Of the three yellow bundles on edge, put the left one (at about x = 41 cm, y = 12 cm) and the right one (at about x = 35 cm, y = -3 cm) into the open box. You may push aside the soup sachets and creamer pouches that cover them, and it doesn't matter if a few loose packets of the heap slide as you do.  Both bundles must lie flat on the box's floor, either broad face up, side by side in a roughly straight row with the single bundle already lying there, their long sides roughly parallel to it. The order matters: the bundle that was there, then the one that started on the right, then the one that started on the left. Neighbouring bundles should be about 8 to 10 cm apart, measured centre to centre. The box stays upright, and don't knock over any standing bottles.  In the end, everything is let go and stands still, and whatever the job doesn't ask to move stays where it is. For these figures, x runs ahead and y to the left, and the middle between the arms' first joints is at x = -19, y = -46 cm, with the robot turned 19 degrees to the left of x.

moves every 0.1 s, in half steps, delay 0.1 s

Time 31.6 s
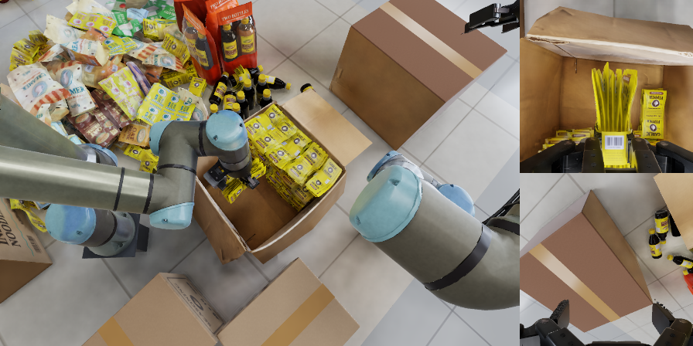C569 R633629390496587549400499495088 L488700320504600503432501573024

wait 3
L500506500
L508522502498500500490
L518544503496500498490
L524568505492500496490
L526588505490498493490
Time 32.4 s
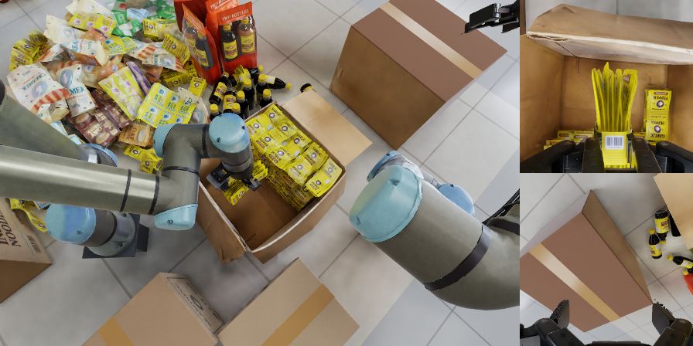C569 R633629390496587549400499495088 L491706320506600501432503573024

L526604509490498493490
L524616509488498493490
L517624513488500491490
L507626512487498489490
L495624514489498489490
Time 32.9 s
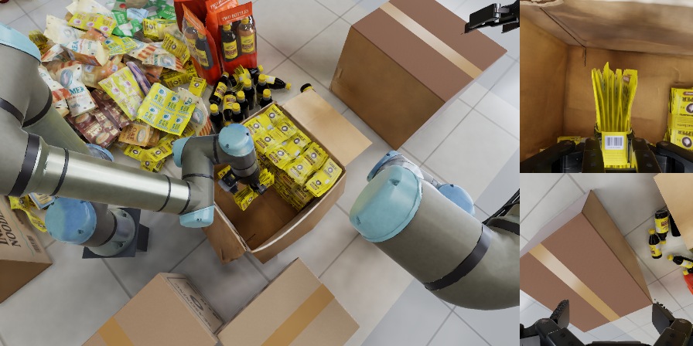C569 R633629390496587549400499495088 L496732322513599492431514571024

L485618511489498489490
L477612511489500489490
L472600507489500489490
L468586506490500491490
L468570504492500492490
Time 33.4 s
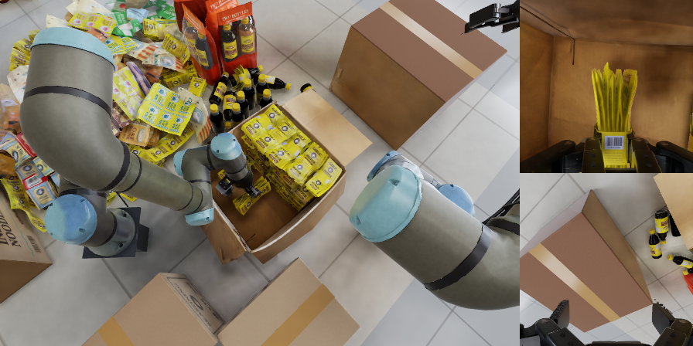C569 R633629390496587549400499495088 L491755324521596484433526569024

L470556502494500494490
L476542501496500494490
L484526499
L492512500
L496504500
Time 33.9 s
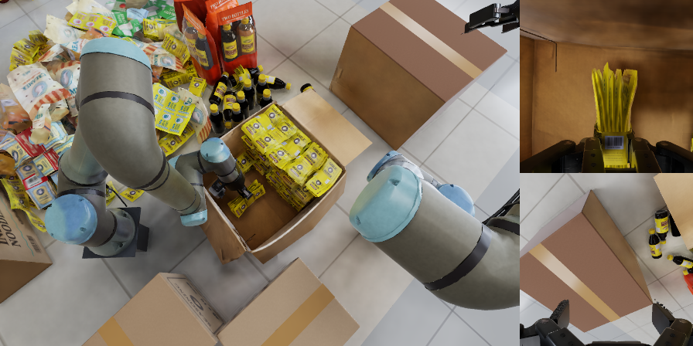C569 R633629390496587549400499495088 L487763324525595482434531568024

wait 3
L508504506
L513506513
L521506517
L519506517
L521506517
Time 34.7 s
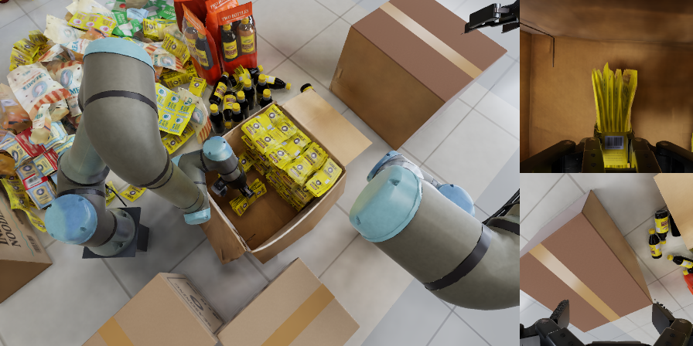C569 R633629390496587549400499495088 L489765327525595482434531568024

L519508519
L517508515
L515510513
L510512507
L506514504
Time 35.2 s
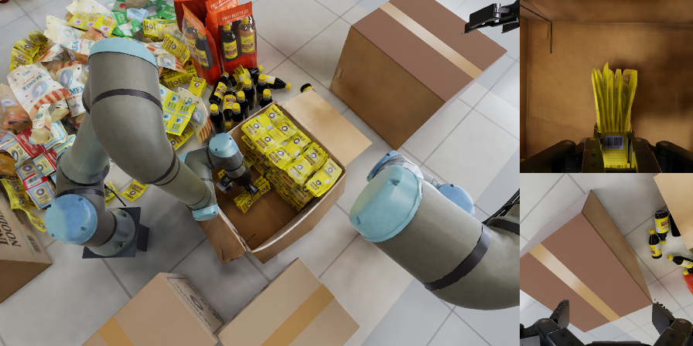C569 R633629390496587549400499495088 L493767330525595482434531568024

L500510502498500500514
L502504502498500500509
L500500502500498500509
hold
hold
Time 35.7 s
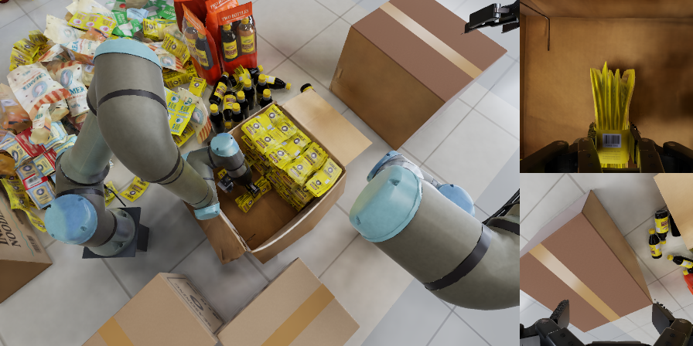C569 R633629390496587549400499495088 L493768330525595481433531568033

hold
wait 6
L496492504
L491486510
L487484513
L485490513
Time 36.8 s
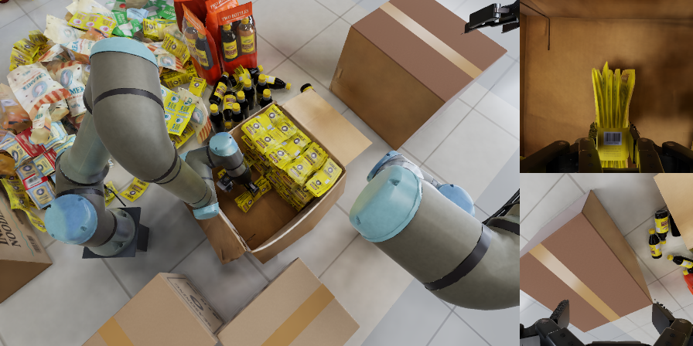C569 R633629390496587549400499495088 L492766332525595482433531568033

L481494517500502502512
L479498523502502502512
L483500519502500502511
L485498517506500506500
L483496517509500510500
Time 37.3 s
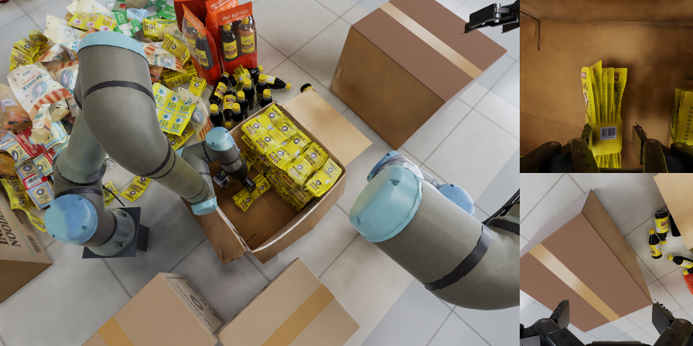C569 R633629390496587549400499495088 L488765336523596484433528569045

L487496515510500509500
L489496513510500509500
L487498513508500508500
L485496515509500510500
L491498510506500506500
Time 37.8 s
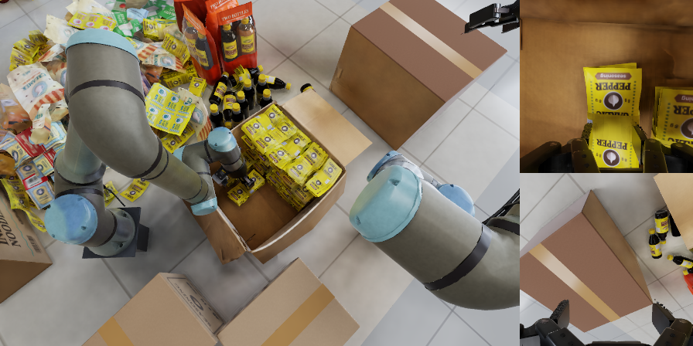C569 R633629390496587549400499495088 L485764339516598491431518570045

L492496508506500506500
L491496510506500506500
L491494512508500506500
L491494512508500506500
L491494510506500504500
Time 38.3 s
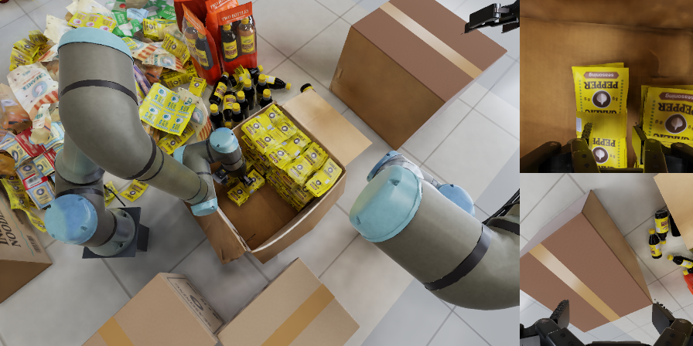C569 R633629390496587549400499495088 L483763341512599495430512571045

L494496508
L494488506506500504500
L492478508508500508500
L494470508509500510500
L496482506504500506500
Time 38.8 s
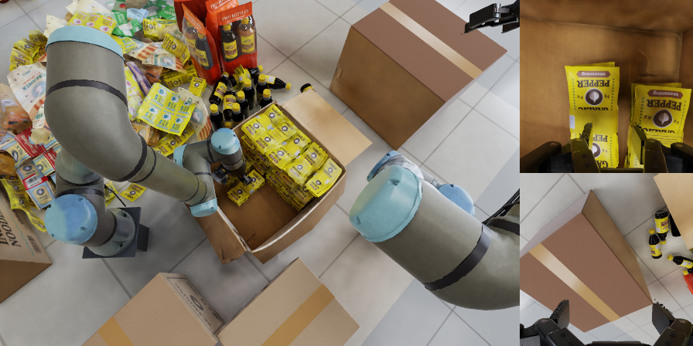C569 R633629390496587549400499495088 L482759343506600501430504571045

L500492502
hold
hold
L502488500502500500500
L506452496504502498500
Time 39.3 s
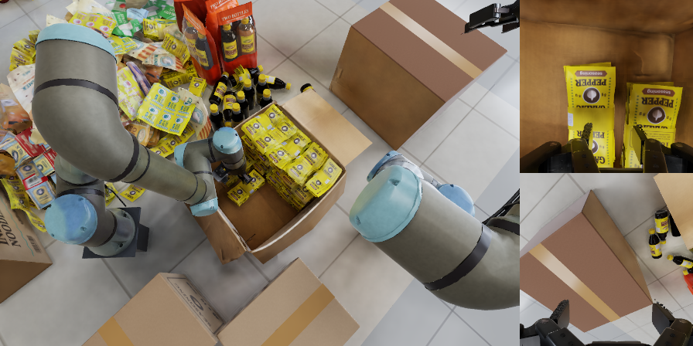C569 R633629390496587549400499495088 L482757343506600501430503571045

L508404494506506494500
L505360490508508492500
L495336486510510491500
L481328483512510491500
L467336482512510491500
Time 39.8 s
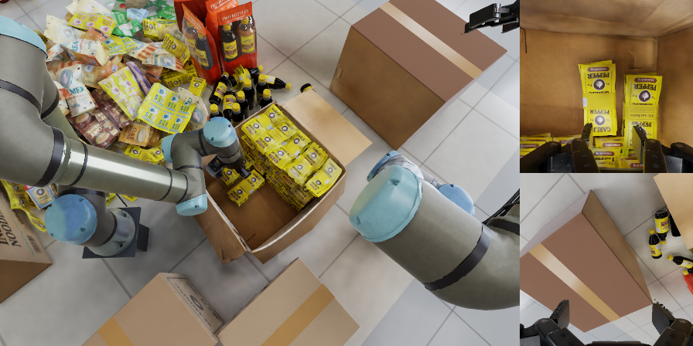C569 R633629390496587549400499495088 L481725340512599508435502576045

L459358484510508493500
L461390486508506494500
L470432490504504496500
L484470495
L494494498
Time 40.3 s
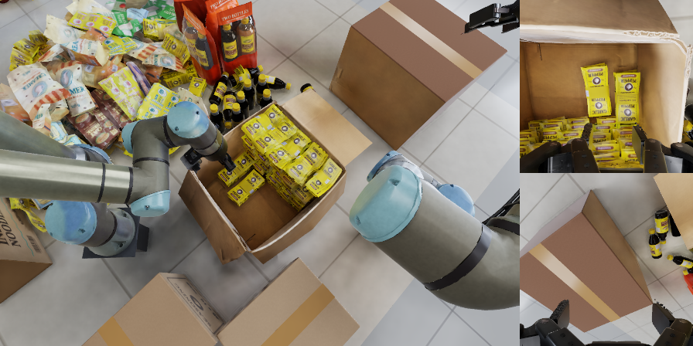C569 R633629390496587549400499495088 L475706338517598512438501578045

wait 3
L500502504
L505500520
L512498543502502500500
L518494569502506500500
L519494593502508502500
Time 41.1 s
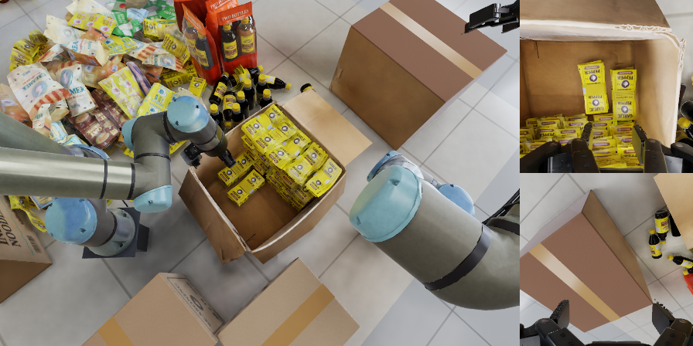C569 R633629390496587549400499495088 L476706344516598513439500579045

L516496619502508502500
L511500643502508502500
L500506664502510500500
L486512686502510500500
L468518701504510500500
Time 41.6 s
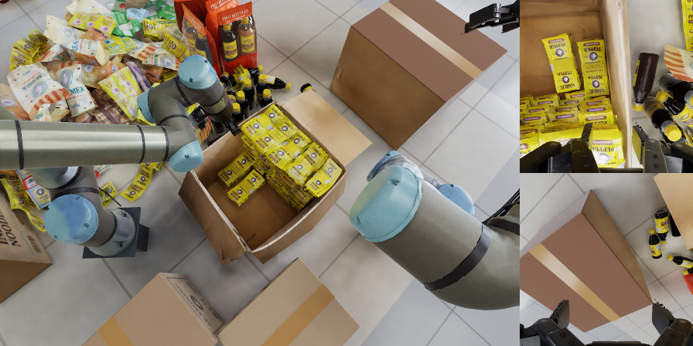C569 R633629390496587549400499495088 L477706376516598513445498584045

L447526714506510502500
L423532718506512502500
L399540719506512500500
L379544714506512500500
L362550701508512500500
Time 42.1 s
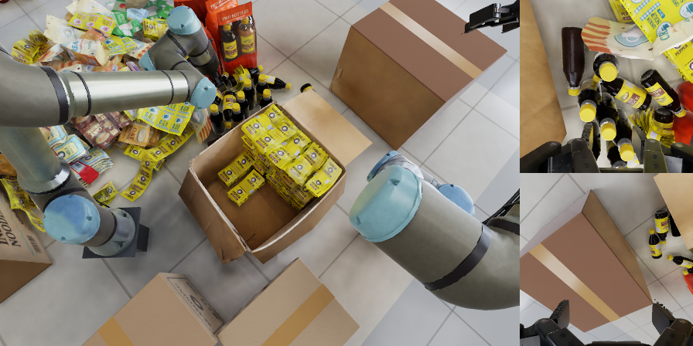C569 R633629390496587549400499495088 L456714429517597516453494588045

L348552684508510502500
L341554662508510502500
L345552640506508502500
L358548615506508500500
L375540590504506500500
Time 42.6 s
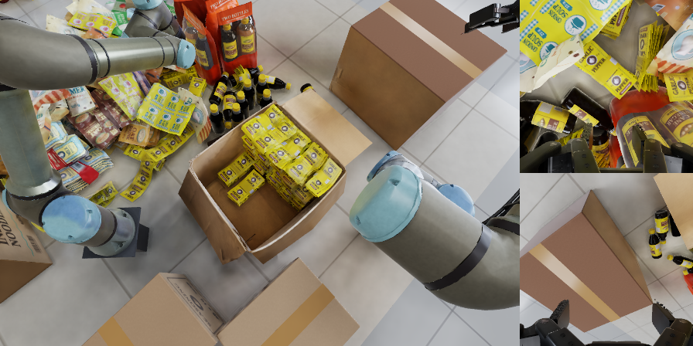C569 R633629390496587549400499495088 L423725462517596520460488591045

L405532563
L440520537502502502500
L473510515
L492504504
L498502502
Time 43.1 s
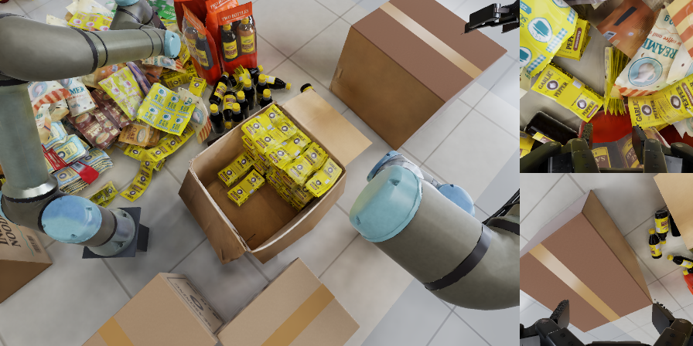C569 R633629390496587549400499495088 L413728469517596521461487591045

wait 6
L509542512498500504500
L530632534493500516500
L550716547489500525500
L548708537491500526500
L525616515495500514500
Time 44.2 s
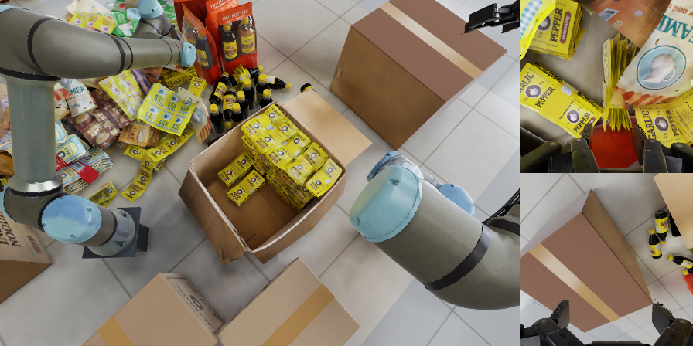C569 R633629390496587549400499495088 L419758475505599516463487592045

L508534502
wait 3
L502504500
L502512500
L498518500
L496520500
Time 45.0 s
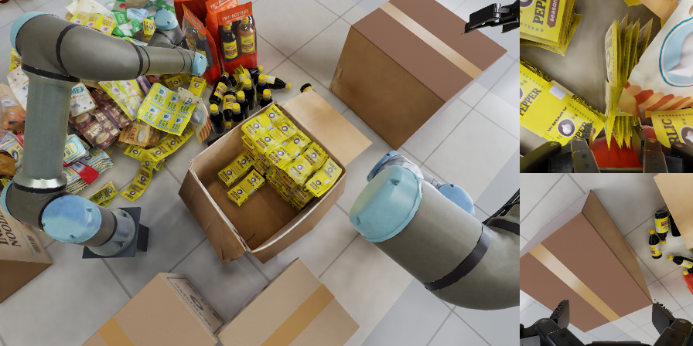C569 R633629390496587549400499495088 L420764476503599516463486592045

L488514497
L480510493
L477504489
L476498491
L476496493
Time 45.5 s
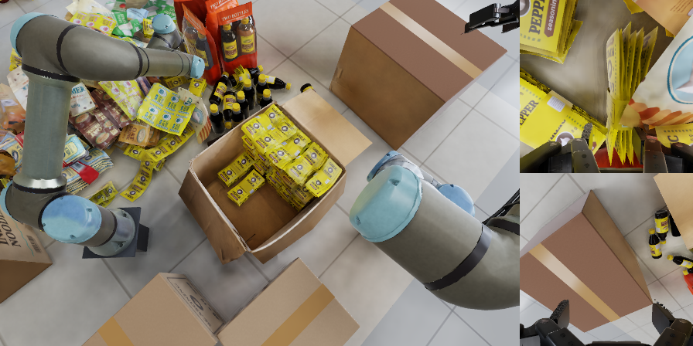C569 R633629390496587549400499495088 L416766474503599516463487592045

L472498493
L472500493
L472502493
L482506495
L488510497
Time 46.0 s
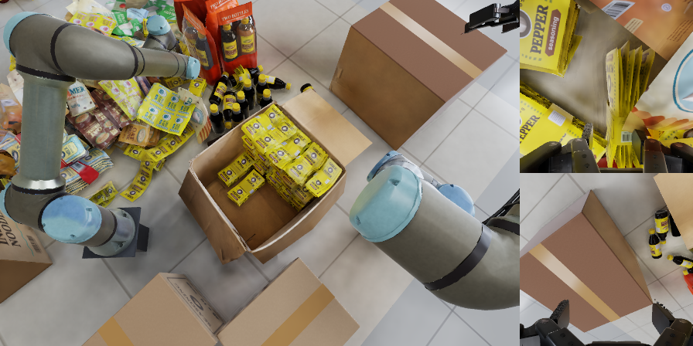C569 R633629390496587549400499495088 L412766473504599516463487592045

L494512498
L494516496
L496514494
L497514490
L499514486
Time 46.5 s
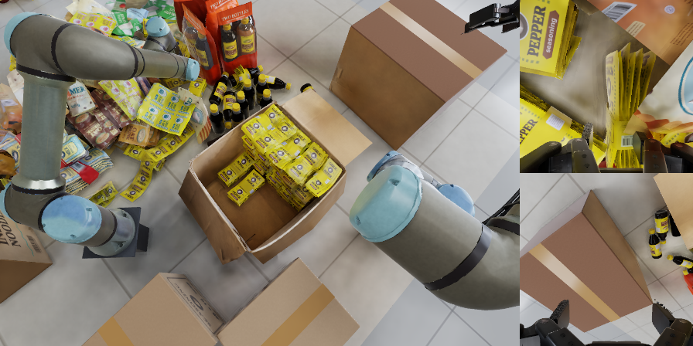C569 R633629390496587549400499495088 L412767473504599517463486592045

L499514484
L501512486
L501512484
L501512482
L503512480
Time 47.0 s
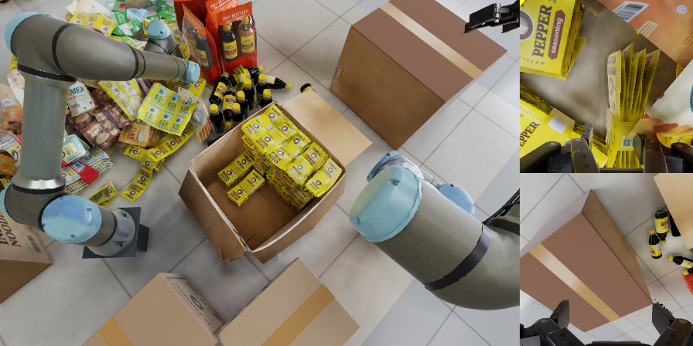C569 R633629390496587549400499495088 L413768471504598517463485592045

L503512480
L503514480
L501510482
L501508484
L499502488
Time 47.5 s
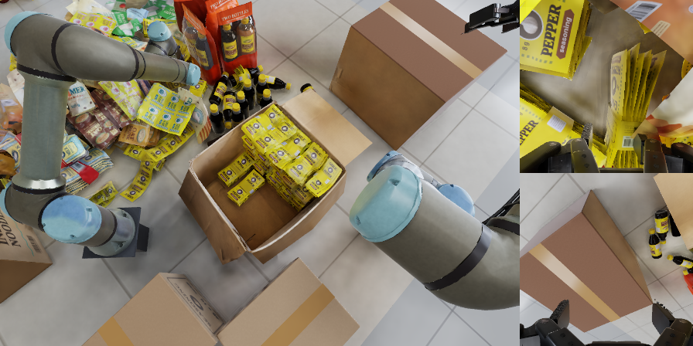C569 R633629390496587549400499495088 L414768470504598517463485592045

L496498494
L496492498
L496486502
L494486506
L496488508
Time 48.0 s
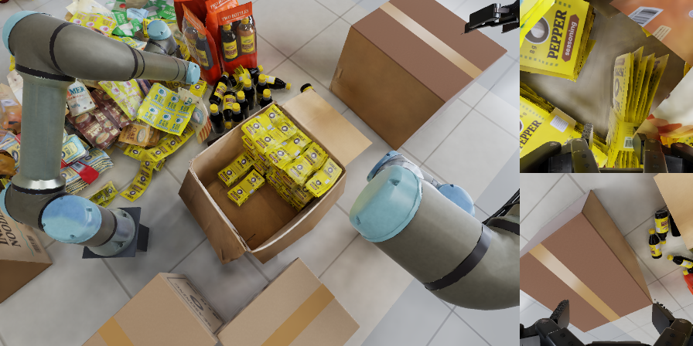C569 R633629390496587549400499495088 L413767469503599515463487592045

L495492510
L495494510
L495494510
L496498506
L496500504
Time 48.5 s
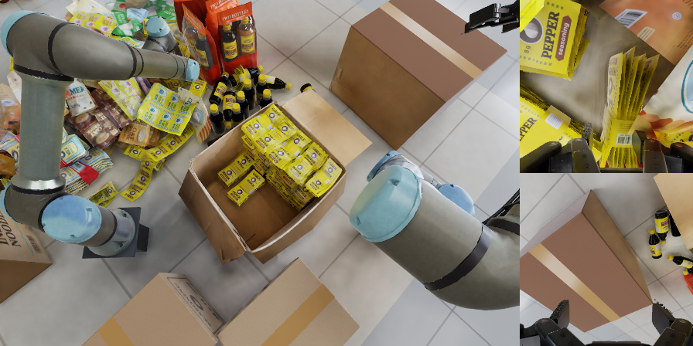C569 R633629390496587549400499495088 L413765471503599516463487592045

L496502504
L494502506
L494502506
L494502506
L496502506
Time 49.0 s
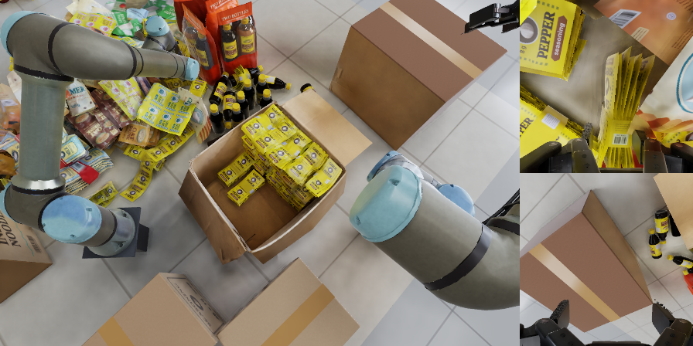C569 R633629390496587549400499495088 L412765472503599516463487592045

L496502506
L494502506
L494502506
L494502504
L496502502
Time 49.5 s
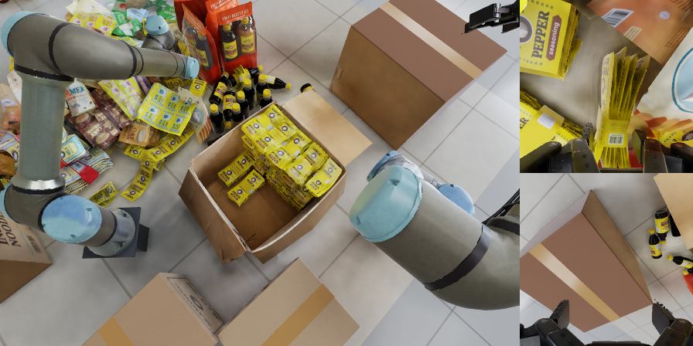C569 R633629390496587549400499495088 L412765473503599516463487592045

L496500500
L496500500
L496500500
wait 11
L496506504500512502500
L496510506500522502500
L496516506500518500500
L498518502500506500500
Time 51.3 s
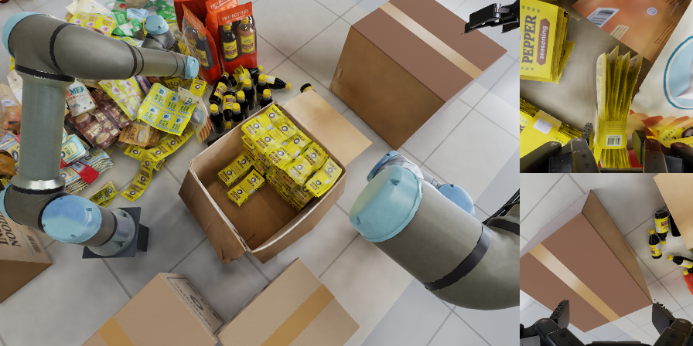C569 R633629390496587549400499495088 L412767474505599516472486595045

L498520500
L498522498
L498522498
L498524496
L498520496
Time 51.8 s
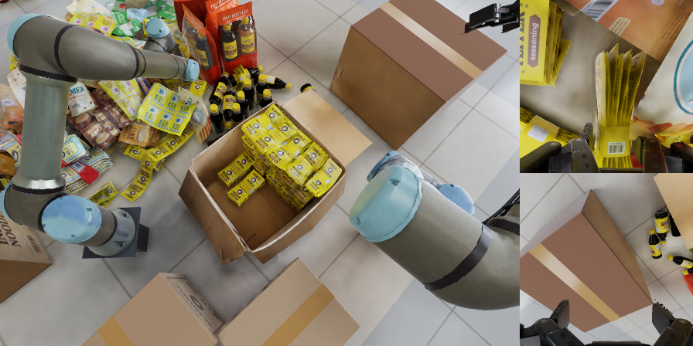C569 R633629390496587549400499495088 L412771474505599516472486595045

L498518496
L496512500498500500493
L496510502498500500493
L494508504498500500485
L492508502498500502491
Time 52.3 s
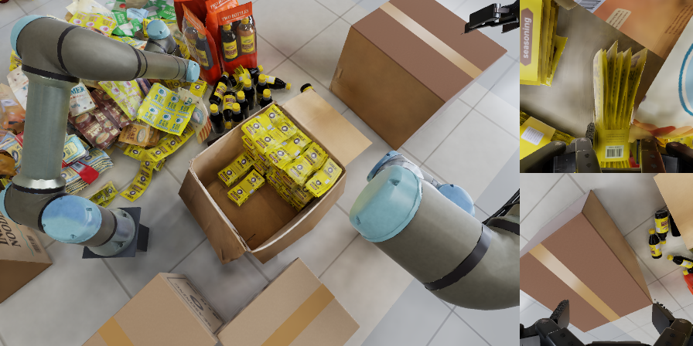C569 R633629390496587549400499495088 L412772475505599516472486595038

L492508502498500502463
L492508498498500502468
L492508496498500502469
L492508496498500502469
L492508496498498502469
L494508496
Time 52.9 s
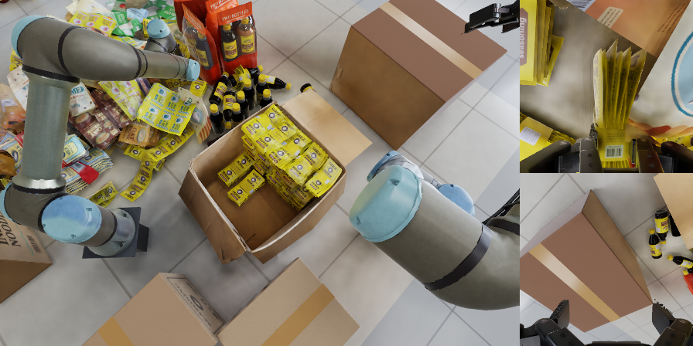C569 R633629390496587549400499495088 L412771475505599516472486595031

L494508496
L494508496
L494508496
L498502494498484500490
L502496492498470500490
L507494490496458500490
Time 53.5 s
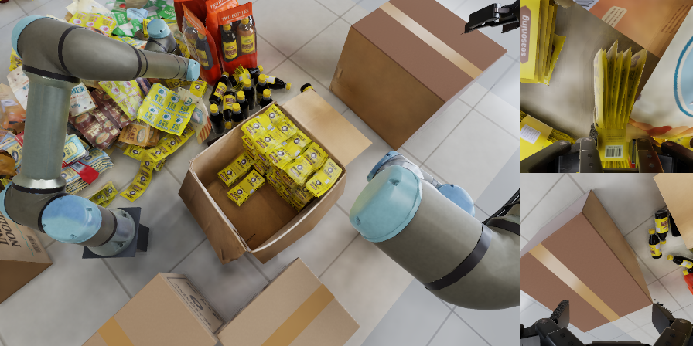C569 R633629390496587549400499495088 L412771475504599516464487592031

L508492492496460500490
L512492495496460498490
L512488499496460498490
L512476501498474498490
L508468500498490500490
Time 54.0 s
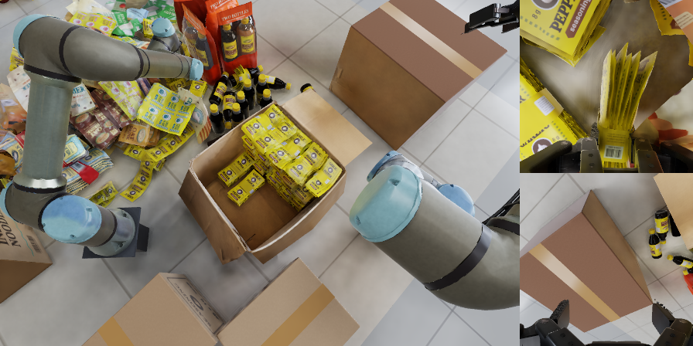C569 R633629390496587549400499495088 L414769474500599513438490578029

L506466500
L504468498498504500490
L506464500500504498490
L506466500500506498490
L504464498498508496490
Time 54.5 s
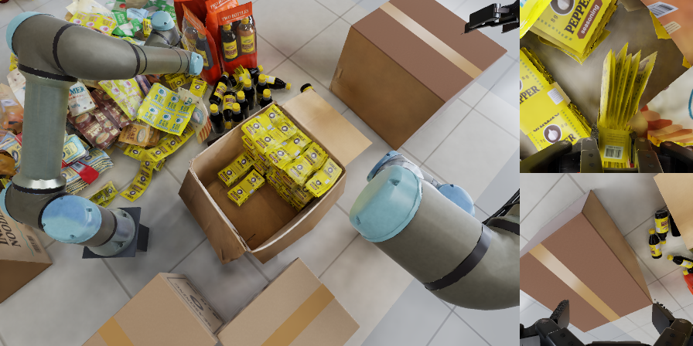C569 R633629390496587549400499495088 L415763473501599512440491579029

L502466494496510496490
L504466496496510496490
L504466496496512498490
L504466494496516498490
L504466494496516496490
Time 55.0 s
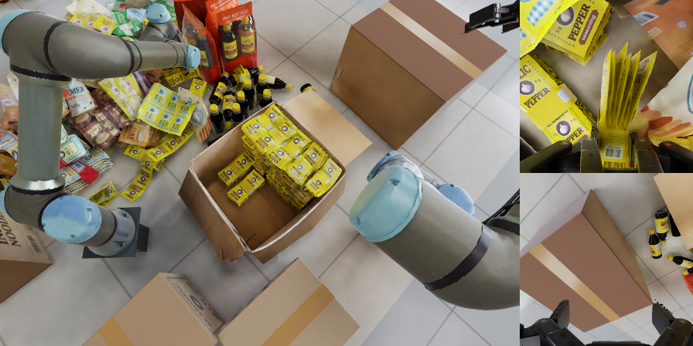C569 R633629390496587549400499495088 L415756471505600507448496585029

L504466496496514496490
L502466496496512498490
L502464496498510498490
L502466496498510498490
L502464496498510498490
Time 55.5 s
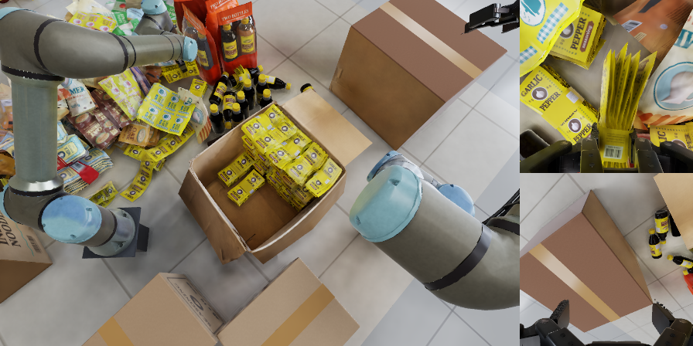C569 R633629390496587549400499495088 L416750470507600504456499590029

L502468496496510498490
L502476500
L502488502
L502494502
L502494502
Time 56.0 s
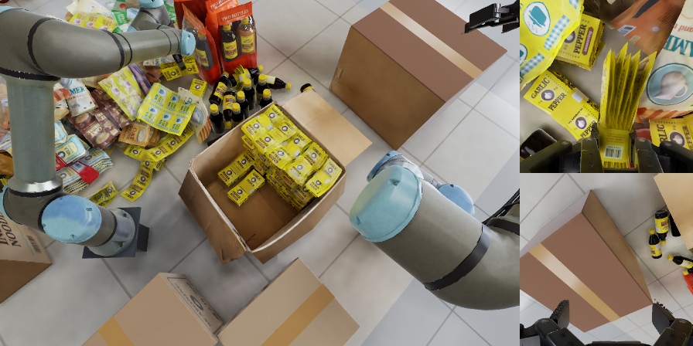C569 R633629390496587549400499495088 L416747469508600502459501591029

L502494502
L502496502
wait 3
L509472490500498502490
L526404465498494504490
L544326428496490508490
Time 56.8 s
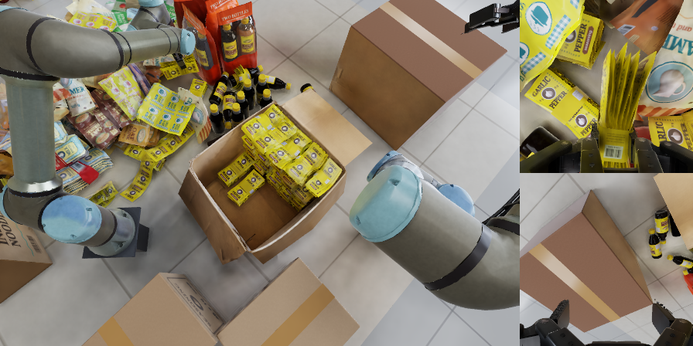C569 R633629390496587549400499495088 L417741468507600502458501591029

L549280396493486512490
L538292388495486512490
L521352411497490510490
L506432454
L501486488
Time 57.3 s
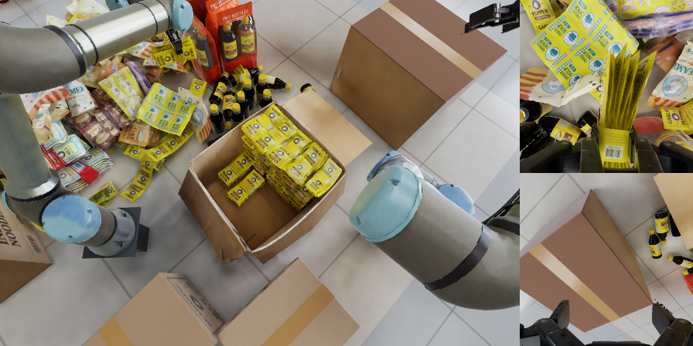C569 R633629390496587549400499495088 L425702449500600500451500587029

L500504498
L498506498
L498506498
L498506500
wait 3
L510500495
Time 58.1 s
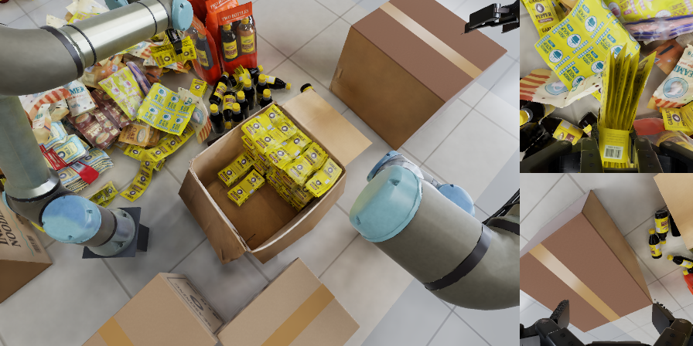C569 R633629390496587549400499495088 L426703448500600500450500587029

L535498480
L574494458500498498490
L612488432
L643486403500496498490
L665486374500496498490
L676486349500494498490
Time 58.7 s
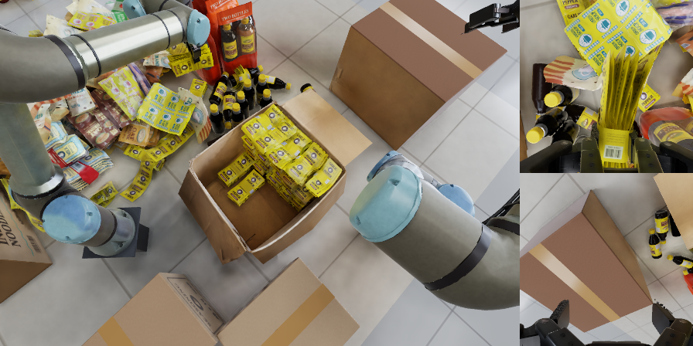C569 R633629390496587549400499495088 L454701429500600499448501585029

L677486323500494496490
L670488300500494498490
L657488280498494498490
L638490267498492498490
L615492258498492496490
